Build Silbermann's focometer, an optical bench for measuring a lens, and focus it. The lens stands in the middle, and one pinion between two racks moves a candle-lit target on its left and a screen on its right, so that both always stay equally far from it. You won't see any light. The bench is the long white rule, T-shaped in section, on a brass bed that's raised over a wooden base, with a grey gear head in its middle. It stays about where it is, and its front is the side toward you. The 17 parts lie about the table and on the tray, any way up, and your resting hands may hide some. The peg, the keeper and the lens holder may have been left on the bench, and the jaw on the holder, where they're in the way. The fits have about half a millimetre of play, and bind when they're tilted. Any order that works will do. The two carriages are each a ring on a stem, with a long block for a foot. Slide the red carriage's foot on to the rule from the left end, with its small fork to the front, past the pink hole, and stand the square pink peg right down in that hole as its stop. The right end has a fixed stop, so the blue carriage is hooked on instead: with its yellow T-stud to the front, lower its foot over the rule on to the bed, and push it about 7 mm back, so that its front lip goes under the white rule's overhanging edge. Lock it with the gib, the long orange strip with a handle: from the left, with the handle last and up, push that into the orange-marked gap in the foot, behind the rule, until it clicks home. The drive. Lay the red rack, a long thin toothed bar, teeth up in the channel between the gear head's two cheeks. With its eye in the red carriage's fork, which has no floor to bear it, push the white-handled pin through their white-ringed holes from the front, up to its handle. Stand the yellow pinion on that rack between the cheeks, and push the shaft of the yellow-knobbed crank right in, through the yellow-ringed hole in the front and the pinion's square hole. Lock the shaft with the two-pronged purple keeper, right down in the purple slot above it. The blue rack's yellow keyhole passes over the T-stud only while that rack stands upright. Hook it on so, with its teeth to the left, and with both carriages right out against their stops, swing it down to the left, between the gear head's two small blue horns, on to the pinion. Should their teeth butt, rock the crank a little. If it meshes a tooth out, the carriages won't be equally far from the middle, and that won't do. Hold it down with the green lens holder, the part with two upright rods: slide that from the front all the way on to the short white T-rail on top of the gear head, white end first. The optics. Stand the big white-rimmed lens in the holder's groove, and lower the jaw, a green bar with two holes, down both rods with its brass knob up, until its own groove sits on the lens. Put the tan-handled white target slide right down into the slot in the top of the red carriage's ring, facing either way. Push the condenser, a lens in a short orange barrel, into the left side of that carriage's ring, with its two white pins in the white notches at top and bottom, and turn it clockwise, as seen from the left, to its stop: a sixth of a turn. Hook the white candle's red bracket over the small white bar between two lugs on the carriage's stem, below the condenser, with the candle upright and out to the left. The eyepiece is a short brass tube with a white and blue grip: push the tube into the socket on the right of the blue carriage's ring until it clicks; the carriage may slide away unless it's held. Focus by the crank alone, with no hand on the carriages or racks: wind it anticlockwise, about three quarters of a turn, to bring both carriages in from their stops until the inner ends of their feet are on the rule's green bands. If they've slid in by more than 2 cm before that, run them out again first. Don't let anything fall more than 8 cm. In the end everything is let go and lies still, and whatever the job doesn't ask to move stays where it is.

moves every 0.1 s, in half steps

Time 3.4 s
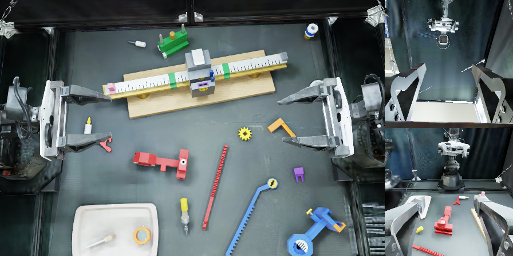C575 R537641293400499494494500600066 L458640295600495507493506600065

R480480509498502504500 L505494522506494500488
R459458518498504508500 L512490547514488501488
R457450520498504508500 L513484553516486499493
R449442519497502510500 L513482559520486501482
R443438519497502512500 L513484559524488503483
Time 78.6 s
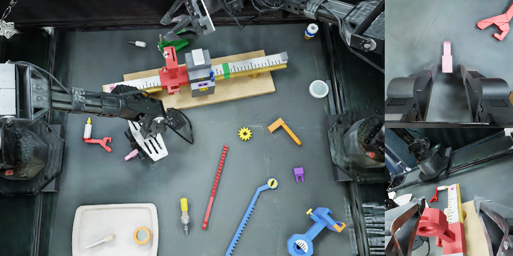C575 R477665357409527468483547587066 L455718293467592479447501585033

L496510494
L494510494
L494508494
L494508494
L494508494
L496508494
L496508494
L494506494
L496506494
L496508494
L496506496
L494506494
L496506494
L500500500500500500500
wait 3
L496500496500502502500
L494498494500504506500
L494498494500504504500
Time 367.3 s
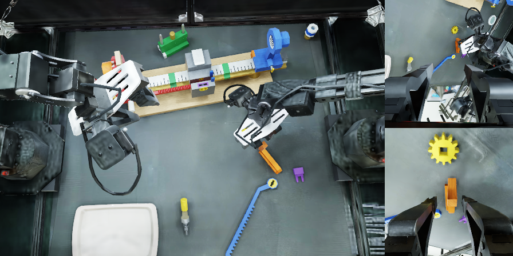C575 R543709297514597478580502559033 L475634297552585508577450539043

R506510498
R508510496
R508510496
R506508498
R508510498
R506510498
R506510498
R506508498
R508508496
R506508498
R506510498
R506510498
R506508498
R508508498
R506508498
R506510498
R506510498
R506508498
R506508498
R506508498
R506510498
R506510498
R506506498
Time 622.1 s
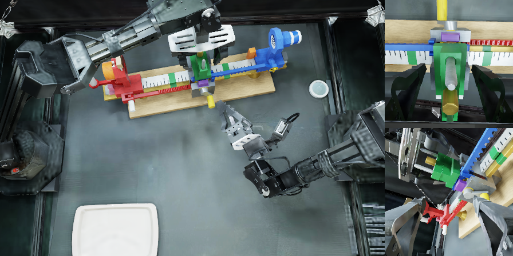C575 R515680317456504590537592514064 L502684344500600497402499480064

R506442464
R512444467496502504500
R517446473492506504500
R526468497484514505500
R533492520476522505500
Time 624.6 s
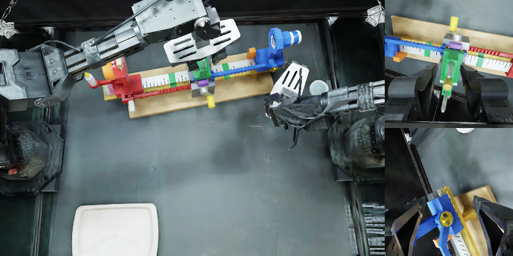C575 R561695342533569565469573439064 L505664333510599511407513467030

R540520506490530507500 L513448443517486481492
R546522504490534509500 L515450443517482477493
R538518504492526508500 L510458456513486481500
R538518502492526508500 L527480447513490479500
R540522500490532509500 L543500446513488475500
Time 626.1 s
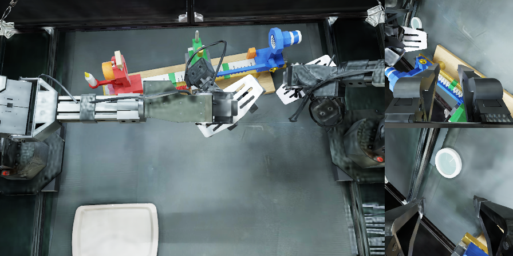C575 R579703342544584531427554459064 L528669308545584530431554452024

R527516489493530510500 L539540442501502484500
R524514493494528508500 L531536449501504488500
R524516491493532510500 L523528449501506490500
R527518487493536512500 L516524459500504492500
R527516487493542514500 L509516472500504494500
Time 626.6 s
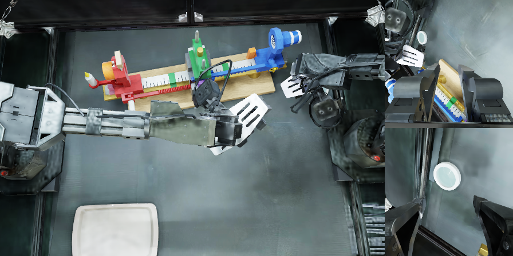C575 R583705340542589518414546475064 L534673300553579529437560451024

R527518487493544514500 L503506480
R525516487493544516500 L499502488
R523516487493546516500 L499504488
R519514487493546516500 L499502490
R517516485493546514500 L499502490
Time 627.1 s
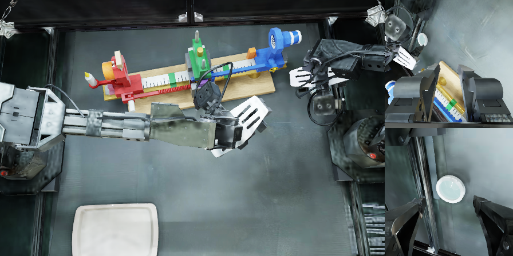C575 R588707338534594502406534504064 L535673299554579529437561452024

R515514487495544514500 L499502490
R513514489495544514500 L497504490
R509512488497546516500 L499502490
R508512490497546514500 L498504492
R508510492497546514500 L498504496
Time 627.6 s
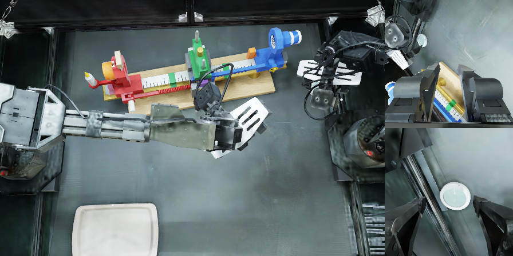C575 R590709337521597491409523534064 L535673298554579528437561452024

R506510492497546514500 L498504496
R504508494497546514500 L498502496
R502508496497546516500 L498502496
R504508498497546514500 L498502496
R504508500497548514500 L498502496
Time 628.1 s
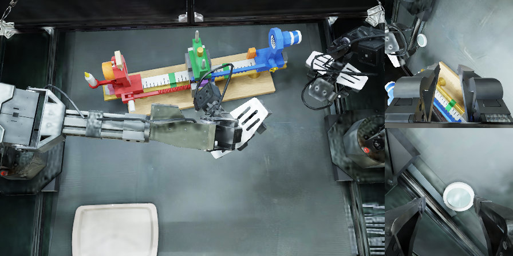C575 R591710337507599486422514561064 L535673298554579528436560452024

R502508500497548514500 L498500494
R502506502499548514500 L498498496
R502504504499548514500
R502504506499548514500
R502504508499548514500
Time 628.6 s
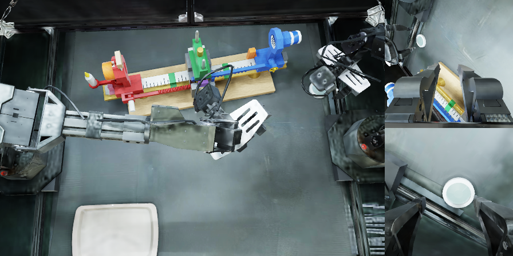C575 R591709338491599488446505584064 L534674298554579528436560453024

R501504510499546514500
R503504510499546512500
R505504510499546512500 L500496500
R502504508497534510500 L500496502
R502504508497530510500 L500496500
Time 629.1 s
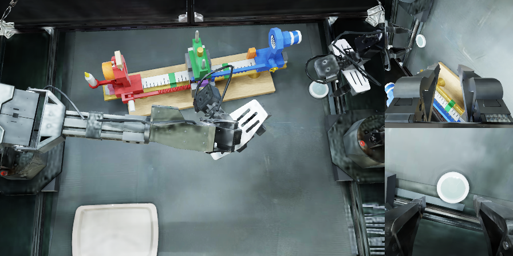C575 R592709341480598494471500596064 L534674298554579528436560453024

R502502508497534510500
R504502508500530508500 L500496502
R504504506500524506500 L502494500
R502506500498514504500 L500496502
R500506498496510502500
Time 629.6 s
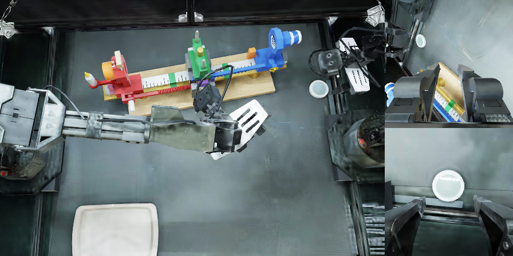C575 R593709343475597498485498599064 L534674298554579528436560453024

R498506498496508502500 L500496502
R498506498496506502500 L500496502
R498506498
R498506498 L502494500
R498506498 L500496500
R498506498 L500496500
R498506498
R498506498 L500496502
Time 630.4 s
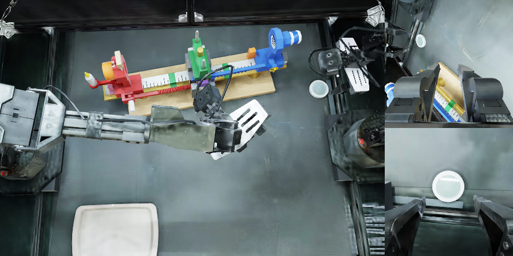C575 R593709343475597498486499599064 L534674298554579528436560453024

R500506498 L500496502
R502504498 L500496500
L500496500
hold
L502494500
hold
L500496502
hold
hold
hold
L502496500
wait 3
R498506500500496498500
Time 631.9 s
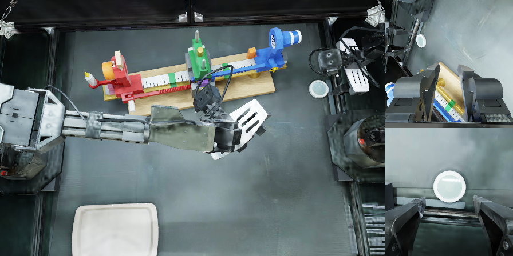C575 R593709342475597497488500599064 L534674298554579528436560453024

R498512498500494498500
R498516498500490496500
R496514498500490498500
R494514498502490498500
R496516498502492498500
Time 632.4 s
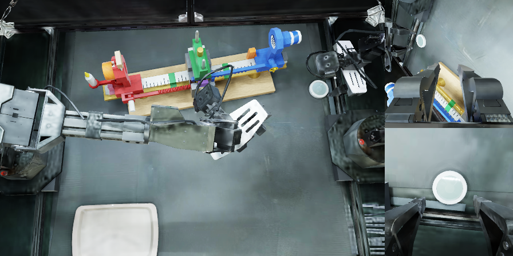C575 R593712342476597496485500599064 L534674298554579528436560453024

R494516500502494498500
R494514500
R494512498
R494512498
R494508500
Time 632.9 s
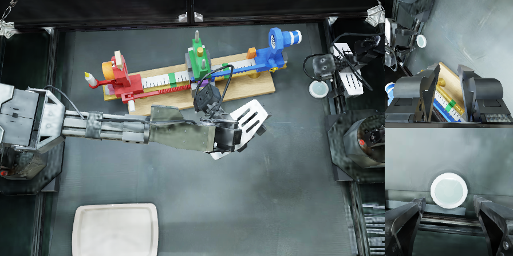C575 R593715343477597497485500599064 L535674298554579528436561453024

R494504500
hold
hold
hold
R496498502
hold
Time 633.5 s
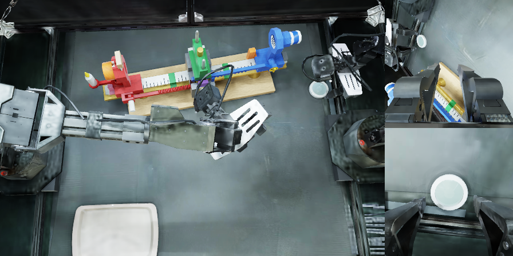C575 R592716342477597496484500599064 L535674298554579528436561453024

hold
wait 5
R500504500
R500510498
R498510498
R498514496
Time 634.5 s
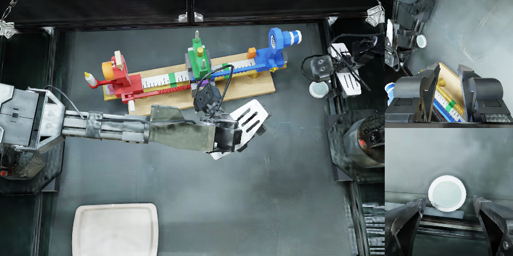C575 R592716343477597497482499598064 L535674298554579528436561453024

R498516494
R500518494
R500516492
R501512490
R501510490
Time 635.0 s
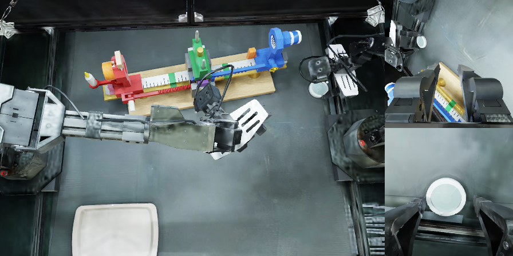C575 R591719344477597497482498598065 L535674298554579528436561453024

R500506492
R502506492
R502504492
R502504492
R502504492
R502504492
R502504492
R502504492
R502504492
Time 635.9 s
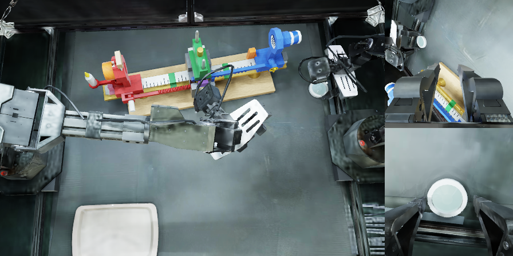C575 R591719343477597497483499598065 L535674298554579528436561453024

R502504494
hold
hold
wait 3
R500500500500500500460
R500500500500500500460
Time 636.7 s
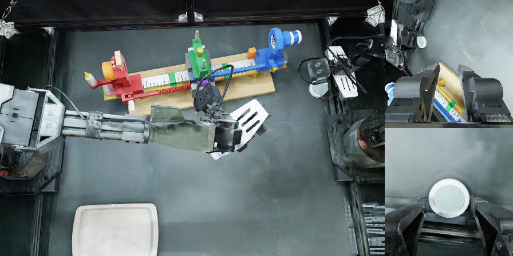C575 R591720343477597496483500598056 L535674298554579528436561453024

R500500500500500500460
R500500500500500500460
R500500500500500500460
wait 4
R500486498 L517522511
R498472494 L535544518
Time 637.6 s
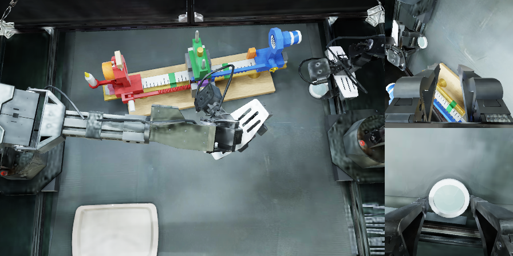C575 R591719342477597496483500598056 L536674298555579528436561453024

R498468496 L541558526
R484462491498496506490 L540572532
R471456488493494510490 L542578534
R472462497495494510490 L531566528
R459466486491492514490 L515544515
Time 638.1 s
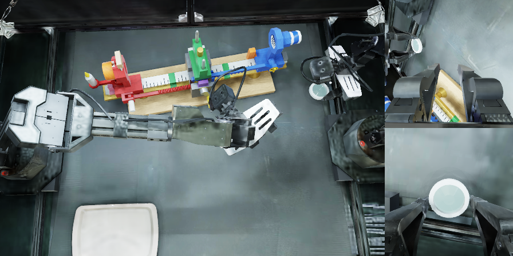C575 R588712338473596490479505598056 L544684302555579528436561453024

R447464473487490519490 L506524506
R449468473489490519490 L502518502
R447466469487488521490 L502518502
R442462465487488523490 L502520502
R445464469487488521490 L502518502
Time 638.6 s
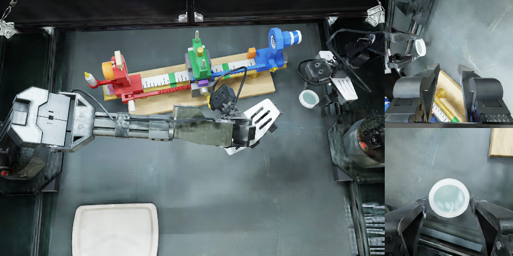C575 R577707329461589475470513594056 L544685302555579528436561453024

R444462465487486523490 L502518502
R444458461485486525490 L502518502
R452462467487488523490 L502514502
R452468460485488525490 L500510502
R451474449480486529490 L500504502
